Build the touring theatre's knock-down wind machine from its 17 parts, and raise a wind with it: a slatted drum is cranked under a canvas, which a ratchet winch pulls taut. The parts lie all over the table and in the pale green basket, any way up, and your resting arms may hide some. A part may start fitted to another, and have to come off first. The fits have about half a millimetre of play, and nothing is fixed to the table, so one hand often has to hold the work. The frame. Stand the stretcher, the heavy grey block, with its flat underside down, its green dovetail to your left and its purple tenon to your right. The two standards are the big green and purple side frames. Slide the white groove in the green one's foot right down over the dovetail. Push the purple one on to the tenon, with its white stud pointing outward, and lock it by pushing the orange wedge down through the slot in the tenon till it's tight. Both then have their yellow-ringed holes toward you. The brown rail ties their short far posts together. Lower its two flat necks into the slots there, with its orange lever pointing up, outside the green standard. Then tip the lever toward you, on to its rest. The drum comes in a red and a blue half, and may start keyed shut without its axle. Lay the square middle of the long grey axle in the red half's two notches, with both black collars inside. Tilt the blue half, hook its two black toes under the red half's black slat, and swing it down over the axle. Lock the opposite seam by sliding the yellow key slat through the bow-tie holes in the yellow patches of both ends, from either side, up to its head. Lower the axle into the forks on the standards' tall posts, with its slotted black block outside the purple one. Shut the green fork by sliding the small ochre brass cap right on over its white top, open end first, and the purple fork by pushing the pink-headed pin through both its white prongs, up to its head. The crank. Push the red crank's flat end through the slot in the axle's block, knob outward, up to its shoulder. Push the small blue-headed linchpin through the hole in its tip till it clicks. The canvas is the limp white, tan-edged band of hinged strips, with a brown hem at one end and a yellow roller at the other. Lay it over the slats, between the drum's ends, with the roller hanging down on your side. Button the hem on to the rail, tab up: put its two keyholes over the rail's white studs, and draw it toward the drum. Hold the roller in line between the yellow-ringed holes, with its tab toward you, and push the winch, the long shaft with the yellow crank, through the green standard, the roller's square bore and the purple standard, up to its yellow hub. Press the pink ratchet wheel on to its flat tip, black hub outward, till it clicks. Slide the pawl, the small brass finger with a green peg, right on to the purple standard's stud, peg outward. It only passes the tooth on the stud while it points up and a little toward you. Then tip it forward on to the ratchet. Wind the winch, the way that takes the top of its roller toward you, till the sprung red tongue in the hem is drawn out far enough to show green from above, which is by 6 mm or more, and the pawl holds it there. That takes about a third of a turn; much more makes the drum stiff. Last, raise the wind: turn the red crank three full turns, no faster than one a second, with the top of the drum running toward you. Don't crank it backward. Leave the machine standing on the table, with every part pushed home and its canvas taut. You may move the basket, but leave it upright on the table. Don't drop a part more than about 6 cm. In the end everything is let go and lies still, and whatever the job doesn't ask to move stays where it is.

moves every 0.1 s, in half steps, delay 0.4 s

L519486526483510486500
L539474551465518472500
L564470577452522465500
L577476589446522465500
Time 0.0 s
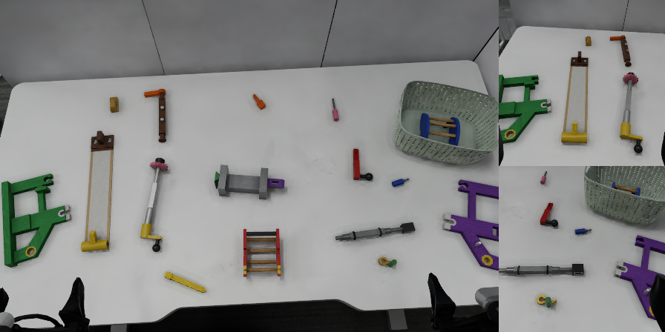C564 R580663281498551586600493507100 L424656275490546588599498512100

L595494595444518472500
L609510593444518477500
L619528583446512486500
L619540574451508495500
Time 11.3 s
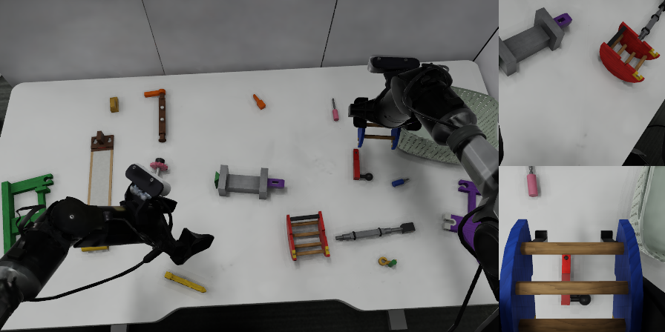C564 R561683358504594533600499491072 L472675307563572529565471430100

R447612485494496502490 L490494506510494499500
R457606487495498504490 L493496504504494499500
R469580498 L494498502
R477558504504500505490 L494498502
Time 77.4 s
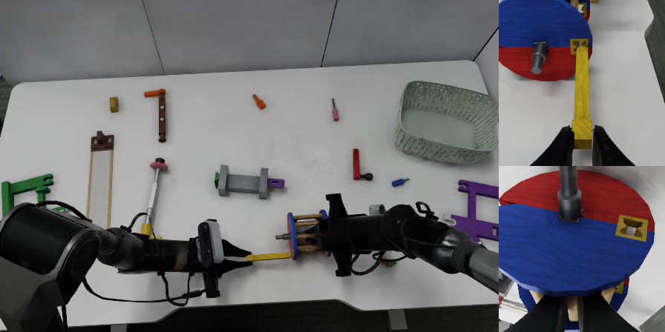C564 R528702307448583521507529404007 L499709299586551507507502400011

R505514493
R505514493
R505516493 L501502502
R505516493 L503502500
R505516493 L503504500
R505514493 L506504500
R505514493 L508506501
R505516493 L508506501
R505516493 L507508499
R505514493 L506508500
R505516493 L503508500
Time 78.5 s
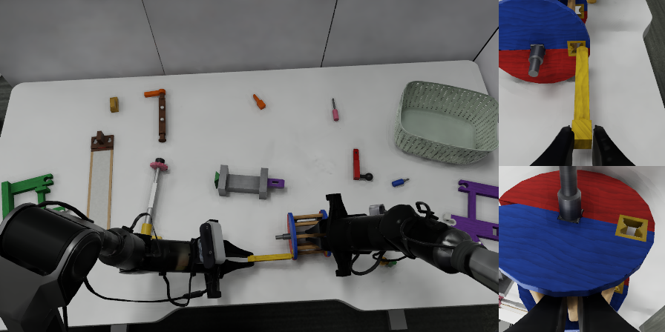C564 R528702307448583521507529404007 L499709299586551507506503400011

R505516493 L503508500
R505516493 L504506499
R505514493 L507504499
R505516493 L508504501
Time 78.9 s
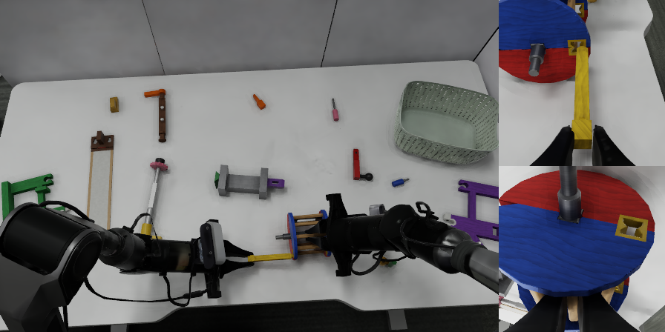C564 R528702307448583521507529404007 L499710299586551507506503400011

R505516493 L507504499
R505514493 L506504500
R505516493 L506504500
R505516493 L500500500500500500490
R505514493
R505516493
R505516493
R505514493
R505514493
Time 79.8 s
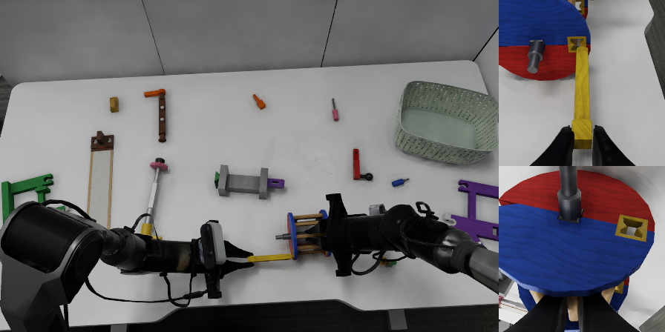C564 R528702307448583521507529405007 L499710299586551507507503400011

R505516493
R505516493
R505514493
R505514493
R505516493
R505516493
R505514493 L503500500
R505514493 L507498499
R505516493 L510498499499500498490
R505516493 L500500500
R505514493
R505514493
R505516493
R505516493 L500496500
R505514493 L500492500
R505514493 L503490500
R505516493 L503488500
R505516493 L503488500
R505514493 L503488500
R505516493 L503488500
R505516493 L503490500
R505514493 L504490499
R505516493 L504490499
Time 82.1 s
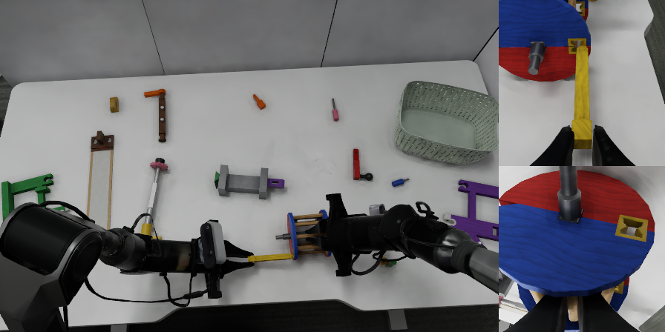C564 R528702307448583521507529405007 L499710299586551507507502400011

R505516493 L506490500
R505516493 L506490500
R505516493 L506492500
R505514493 L506492500
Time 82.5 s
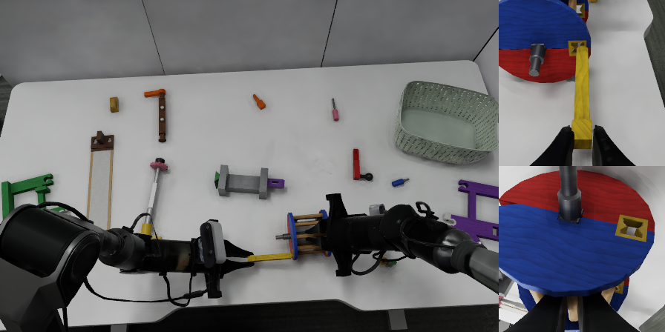C564 R528702307448583521507529405007 L499709299585551507507502400011

R505514493 L506492500
R505516493 L506492500
R505516493 L500500500500500500490
R505514493
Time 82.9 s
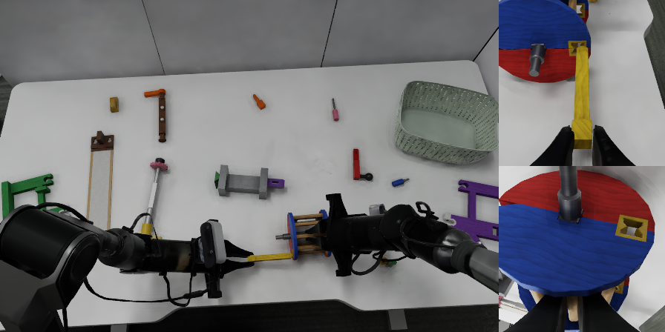C564 R528702307448583521507529405007 L499709299585552507507502400011

R505516493
R505516493
R505514493
R505516493
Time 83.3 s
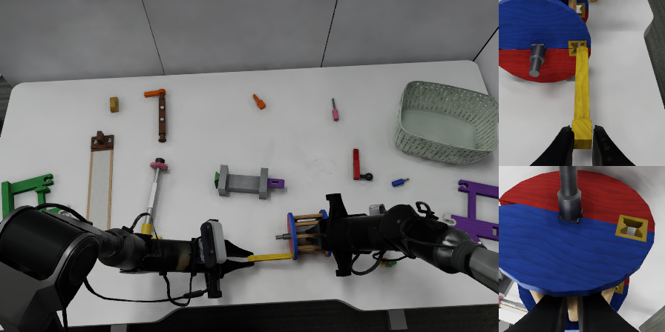C564 R528702307448583521507529405007 L499709299585552507507502400011

R505516493
R505514493
R505514493
R505516493
R505516493
R505514493
R505516493 L503500500
R505516493 L506500500500500497490
R505514493 L510500499
R505516493 L513500500
R505516493 L500500500500500500490
R503514492
R503514492
R503516492
R503516492 L500502500
R503516492 L500506500
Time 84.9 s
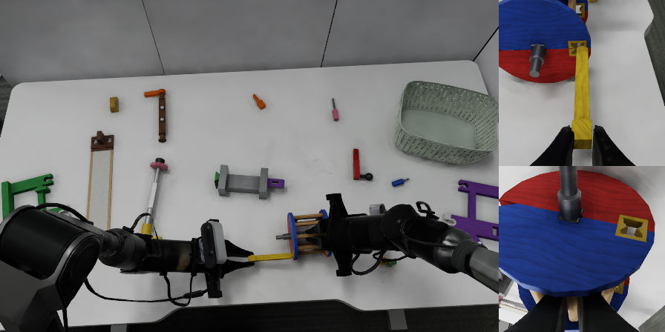C564 R528702307448583521508529405007 L499709299585552507507503400011

R503516492 L500508500
R503516492 L498508501
R503516492 L497510500
R503516492 L496510501
R503514492494502500495 L496512501
R503514492 L496512501
R503516492 L494512500
R505516493 L494514500
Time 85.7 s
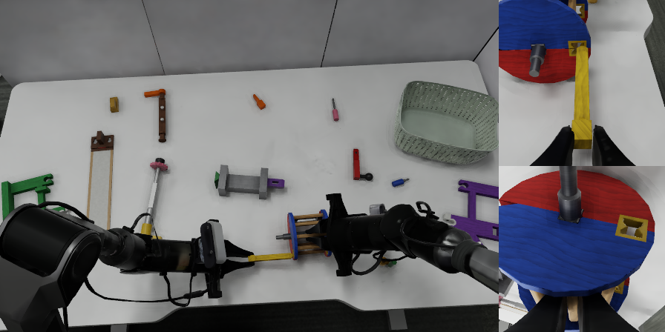C564 R528702307448583521508529405007 L499709299586551507507502400011

R505514493 L493514501
R503516492495502497495 L493512501
R503516492495502497495 L492512499
R503514492493502498495 L492512499
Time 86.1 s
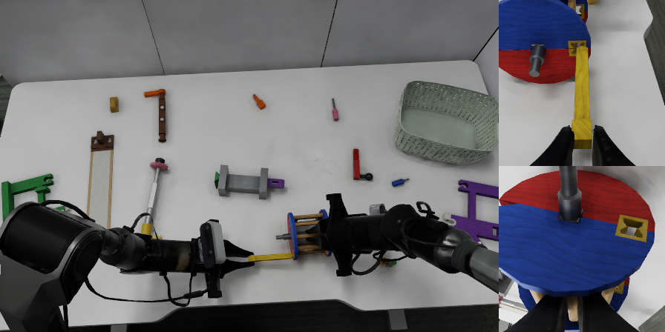C564 R528702307448583521508529405007 L499709299586550507506503400011

R503516492493502498495 L493512501
R503516492493502498495 L496510501
R505514493493502498495 L500500500500500500490
R503514492493502498495 L500500500
R503516492493502498495
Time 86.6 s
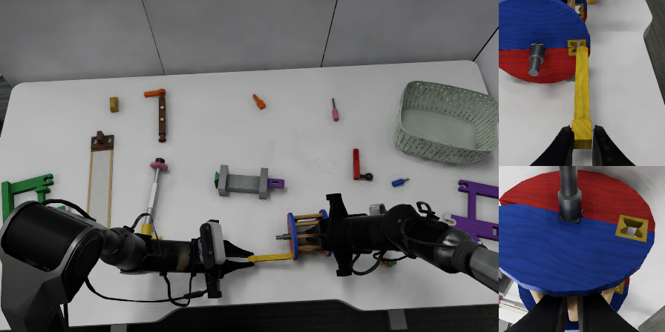C564 R528702307448583521508529405007 L499710299586550507506502400011

R503516492495502497495
R503514492495502497495
R503516492493502498495
R503516492493502498495
R503514492493502498495
R503516492493502498495
R503516492493502498495
R503516492
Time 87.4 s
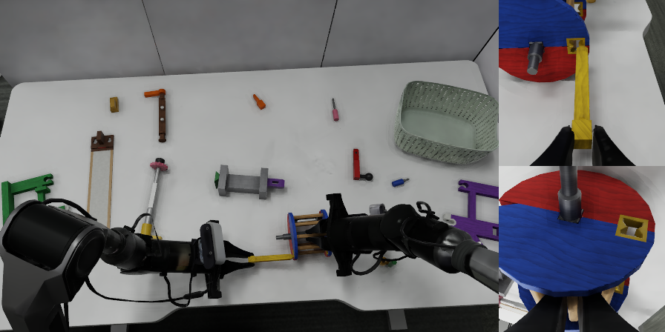C564 R528702307448583521508529405007 L499710299586550507506503400011

R503514492
R503514492 L503500500
R503516492493502498495 L508498501498498501490
R503516492 L511498501
R503516492 L500500500
R503516492
R503516492
R503516492
R503514492 L494498500
R503516492 L489498499
R503516492 L489498499
R503514492 L486496496
R503514492 L482494494
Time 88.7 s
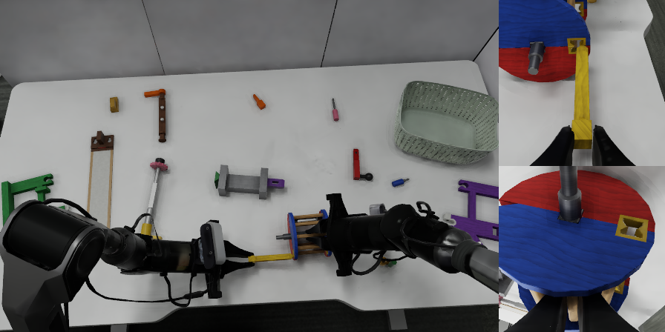C564 R528702307448583521508529405007 L499710299586550507506502400011

R503516492 L484496493
R503516492 L488498492
R503516492 L493498492
R503514492 L495498494
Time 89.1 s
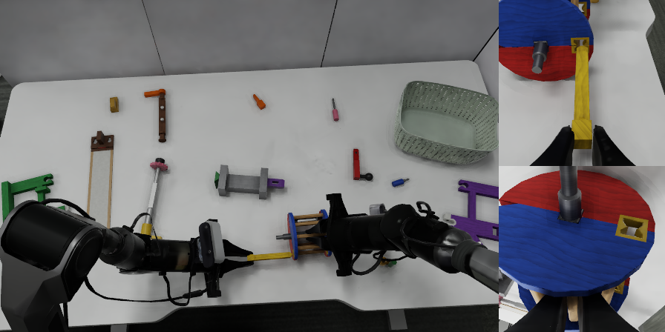C564 R528702307448583521508529405007 L499710299586550507507502400011

R503516492 L495498494
R503516492 L495498494
R503514492 L495500494
R503514492 L497500497
R503514492
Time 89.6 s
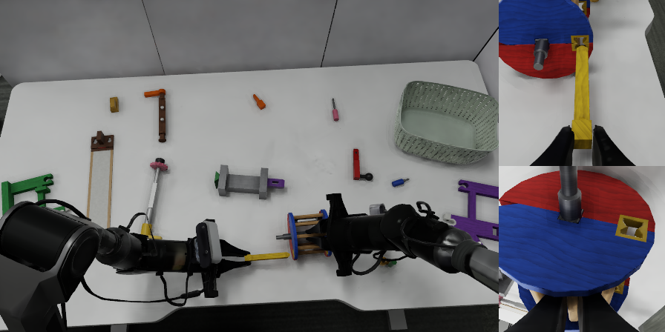C564 R528702307448583521508529405007 L498709299586550507507502400011

R503516492
R503516492
R503516492
R503514492 L504500505498498501490
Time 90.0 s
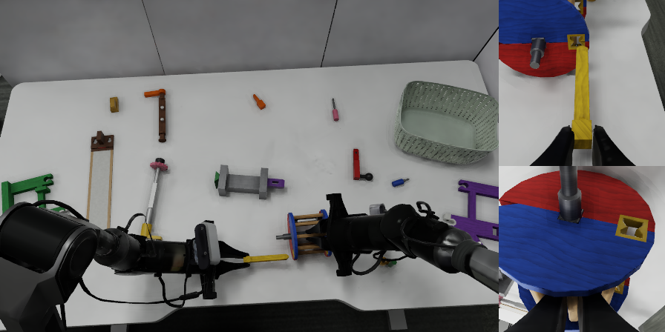C564 R528702307448583521508529405007 L497709298586550507507502400011

R503514492 L509498508498496501490
R503516492 L508498506
R503514492 L508498506
R503514492 L508498506
R503516492 L508498506
R503516492 L507498508
R503516492 L507498508
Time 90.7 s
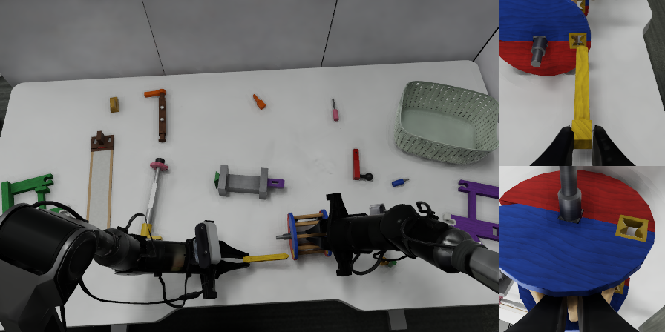C564 R528702307448583521508529405007 L497709298586551507508501400011

R503514492 L505498506
R503514492 L503498503
R503516492
R503516492
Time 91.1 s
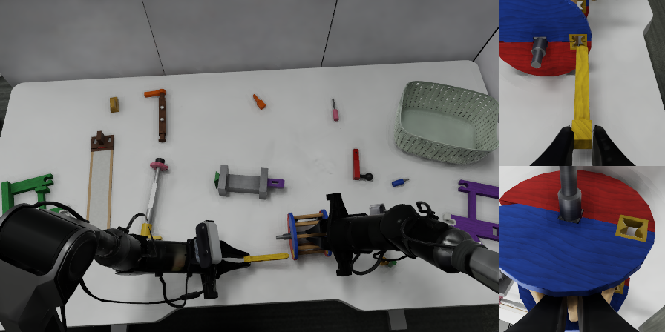C564 R528702307448583521508529405007 L497709299586551507508501400011

R503516492
R503514492 L503498500
R503516492 L503498500
R503516492
R503514492
R503514492
R503516492
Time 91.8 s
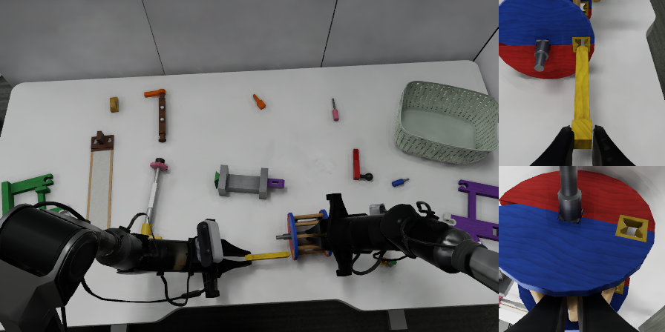C564 R528702307448583521508529405007 L498709299586551508508502400011

R503516492
R503514492
R503516492
R503516492
R503514492 L506500500500498500490
R503514492 L508502501
R503516492 L511500501
R503516492 L511500501
R503514492 L511502501
R503514492 L508502501
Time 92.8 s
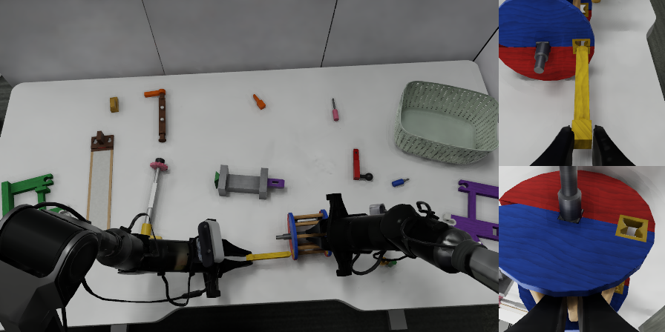C564 R528702307448583521508529405007 L499709299586551508509501400011

R503516492 L500500500
R503516492
R503516492
R503514492
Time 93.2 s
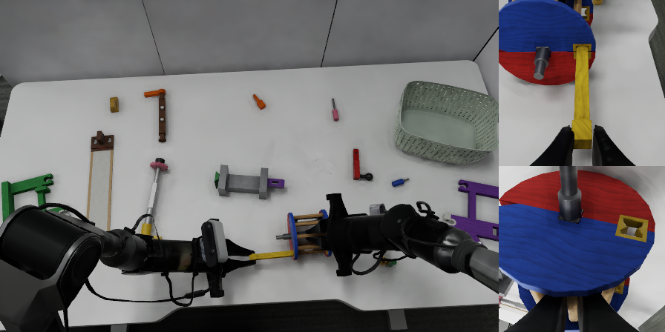C564 R528702307448583521508529405007 L500709299585551509509502400011

R503514492 L500502500
R503516492 L502504499
R503516492 L502504499
R503514492 L502504499
R503514492 L500506500
R503516492 L500506500
R503516492 L500508500
R503516492 L500508500
R503514492 L500510500
R503514492 L497510500
R503516492 L496510498
R503516492 L494510500
R503514492 L494510500
R503514492 L494510500
R503516492 L494508500
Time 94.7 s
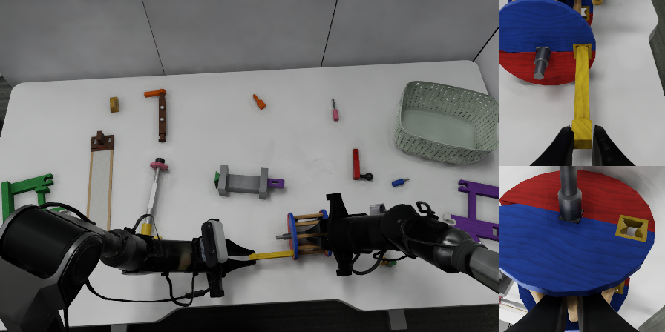C564 R528702307448583521508529405007 L500709299586551509509502400011

R503516492 L494508500
R503514492 L500500500500500500490
R503516492 L500500500
R503516492
R503516492
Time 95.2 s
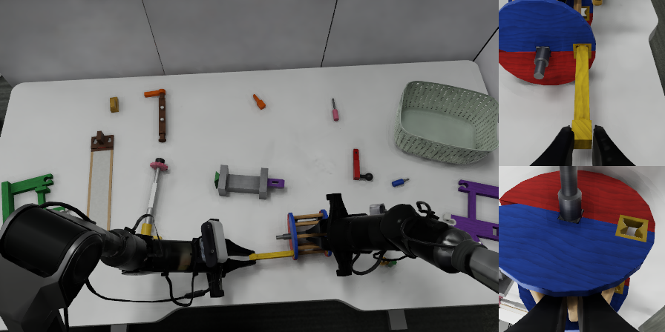C564 R528702307448583521508529405007 L500709299586551509509502400011

R503514492
R503514492
R503516492
R503516492
R503514492
R503514492
R503516492
R503516492
R503514492 L504498499
R503516492 L507498499
R503516492 L510498499498498501490
R503516492 L513498500
R503514492 L513498500
R503514492 L513498500
R503516492 L513498500
R503516492 L513498500
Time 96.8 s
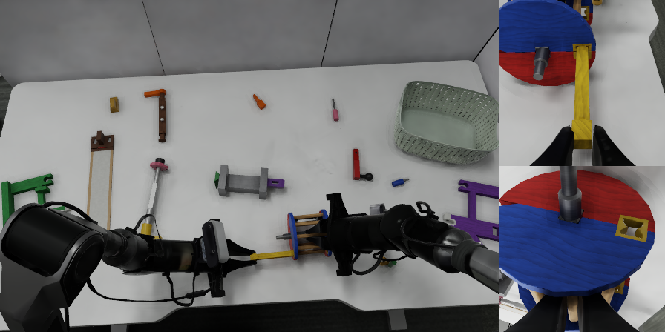C564 R528702307448583521508529405007 L501709299586551509509502400011

R503514492 L508498501
R503514492 L506498500
R503516492
R503516492
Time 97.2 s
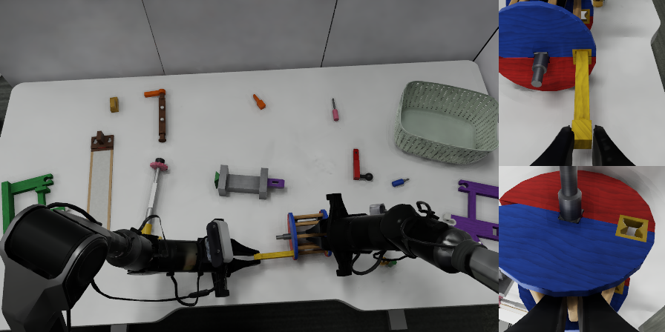C564 R528702307448583521508529405007 L502709299586551509509502400011

R503514492
R503514492
R503516492
R503516492
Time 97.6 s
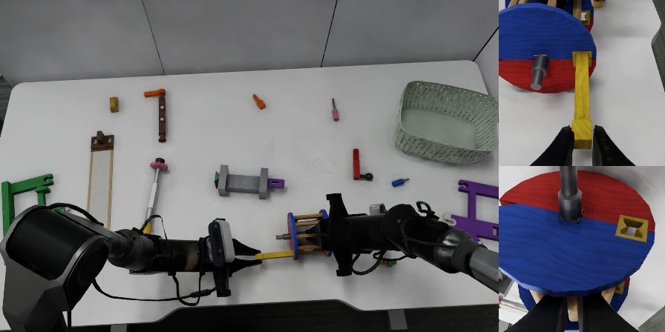C564 R528702307448583521508529405007 L503709300586551509509502400011

R503514492
R503514492
R503516492
R503516492 L506500500
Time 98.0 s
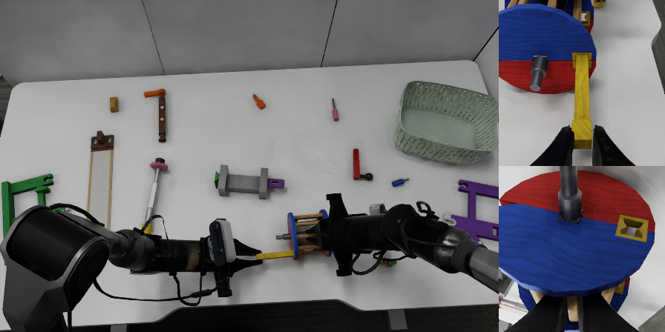C564 R528702307448583521508529405007 L503709299585551509510502400011

R503514492 L511500501
R503516492 L517500501
R503516492 L517500501
R503514492 L518500500
R503514492 L520500501
R503516492 L520500501
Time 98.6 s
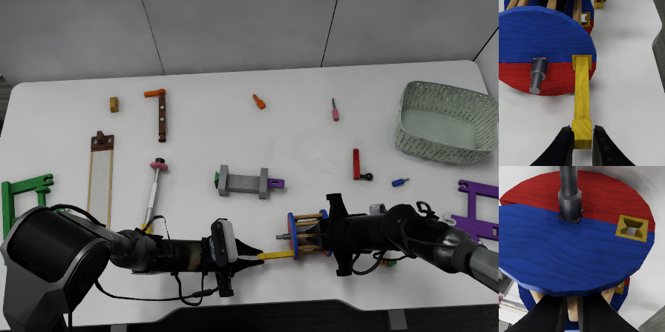C564 R528702307448583521508529405007 L505709300585552509510502400011

R503516492 L520500501
R503514492 L520500501
R503514492 L520500501
R503516492 L521500500
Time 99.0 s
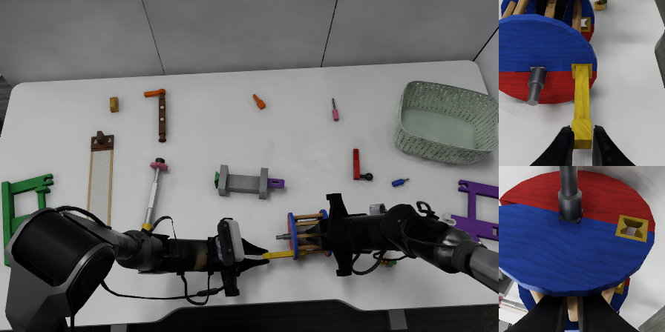C564 R528702307448583521508529405007 L507709300585552510510502401011

R503514492 L520500501
R503514492 L521500503
R503514492 L521500503
R503516492 L523500502
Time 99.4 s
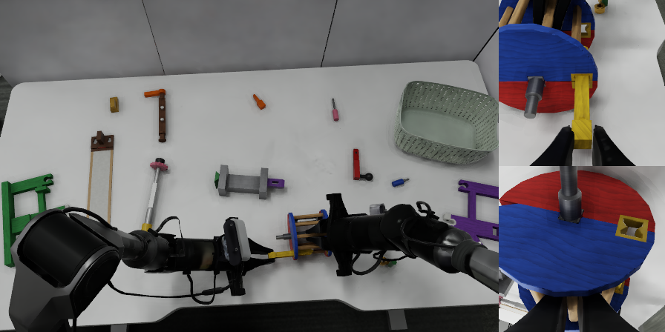C564 R528702307448583521508529405007 L510709300585552510510503401011

R503516492 L517500501
R503514492 L518500503
R503514492 L520500501
R503516492 L517500501
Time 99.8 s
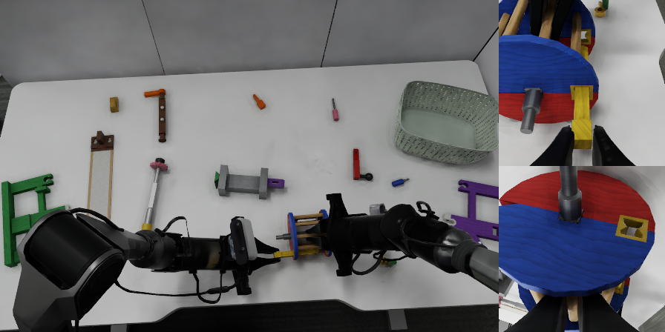C564 R528702307448583521508529405007 L513709300585553509510502400011

R503516492 L514500501
R503516492 L513500502
R503514492 L514500501
R503514492 L514500501
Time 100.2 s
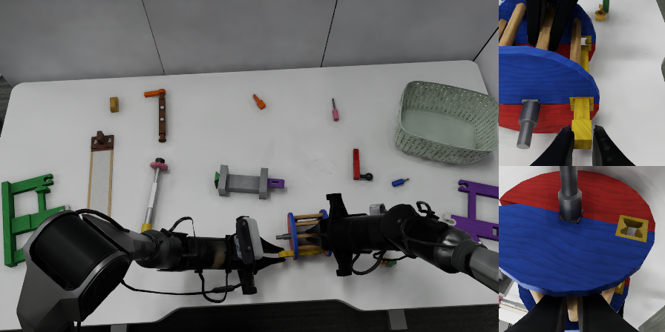C564 R528702307448583521508529405007 L515709301585553509510502400011

R503514492 L514500501
R503516492 L514500501
R503516492 L517500501
R503514492 L500500500500500500490
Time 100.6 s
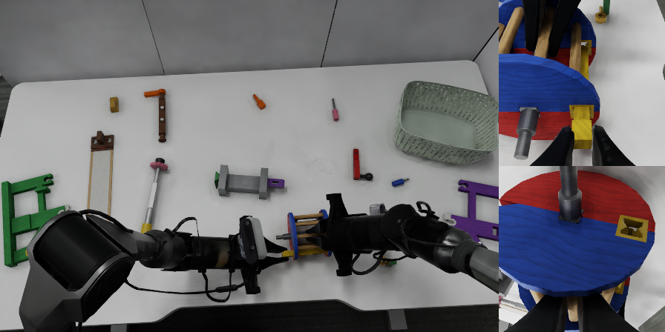C564 R528702307448583521508529405007 L516709301585553509510502400011

R503514492
R503516492
R503516492
R503514492
R503514492 L501500502500500497490
R503516492 L501502502500500494490
R503516492 L504502502500500494490
R503514492 L501500502501500492490
R503516492 L500500500501500492490
R503516492494502500495 L498500501499500490490
R503514492 L498502501501498492490
R503516492495502497495 L497502500499500493490
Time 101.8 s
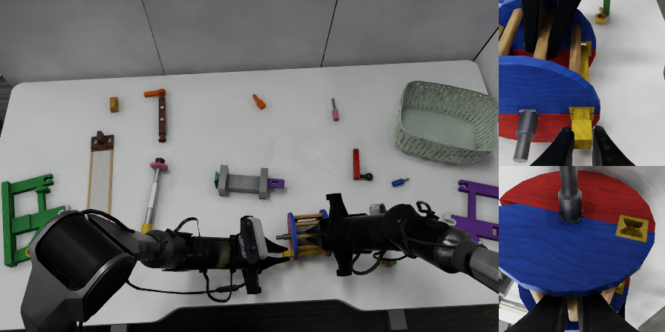C564 R528702307448583521508529405007 L516709301585552510510503401011

R503514492493502498495 L497500500501500492490
R503516492493502498495 L498500501499500493490
R503516492493502498495
R503516492493502498495
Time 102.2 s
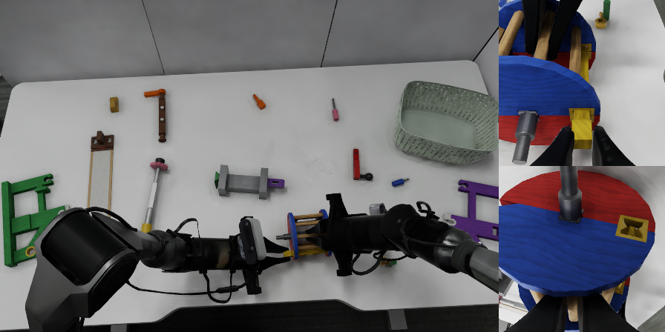C564 R528702307448583521508529405007 L517709301586549510510502401011

R503514492493502498495
R503514492493502498495
R503516492493502498495
R503516492493502498495
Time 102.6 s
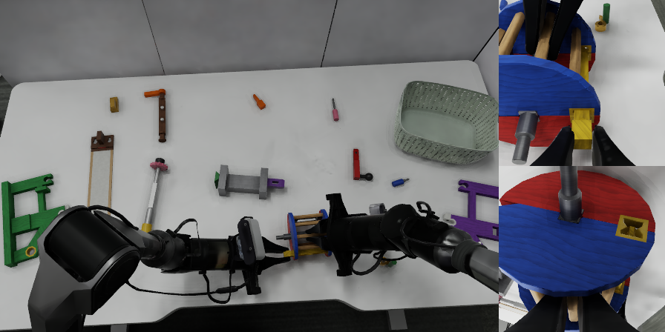C564 R528702307448583521508529405007 L517709301588547510510502401011

R503514492493502498495
R503514492493502498495
R503516492493502498495
R503516492493502498495
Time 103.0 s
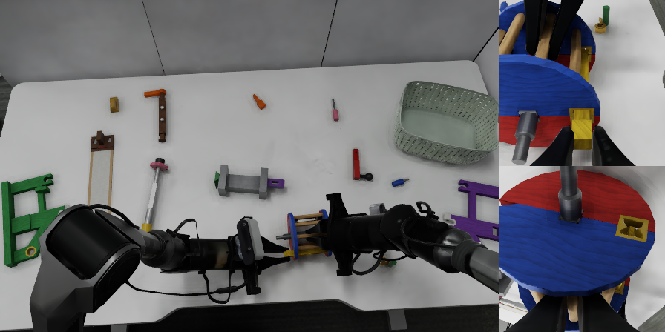C564 R528702307448583521508529405007 L517709301588546510510502400011

R503514492493502498495
R503514492494502500495
R503516492493502498495
R503516492493502498495
R503514492493504498495
R503514492494502500495
R503516492493502498495
R503516492493502498495 L504500499500500503490
R503514492493502498495 L507498499500502506490
R503514492493502498495 L508498501499502508490
R503516492493502498495 L513498502499500508490
R503516492494502500495 L513498502501502510490
R503514492494502500495 L511498501501502510490
R503516492493502498495 L511498501501502510490
R503516492493502498495 L510500502501502507490
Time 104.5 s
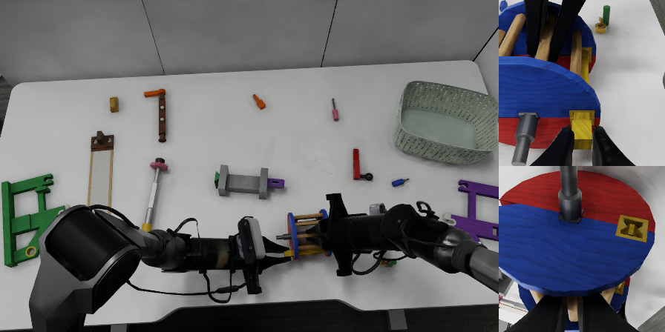C564 R528702307448583521508529405007 L517709301588547509510501400011

R503516492493502498495 L510498502
R503514492493502498495 L508498501
R503514492493502498495 L508498501
R503514492493502498495 L506498500
